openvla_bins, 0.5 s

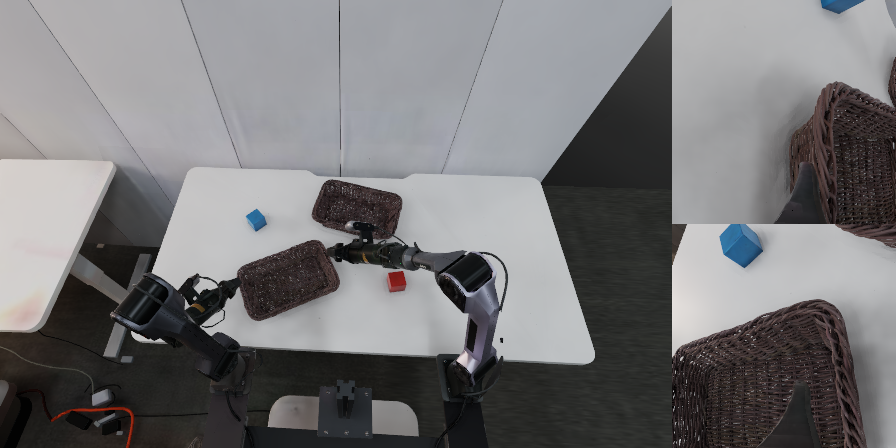R 7 85 1110, -64 1 77, 76 7 64, 59. L -312 190 1066, 36 -32 88, 63 -61 -48, 59. Camera 1105, -1 -53 -85

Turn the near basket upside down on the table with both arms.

120 133 138 124 121 129 149 128 128 128 128 128 128 151
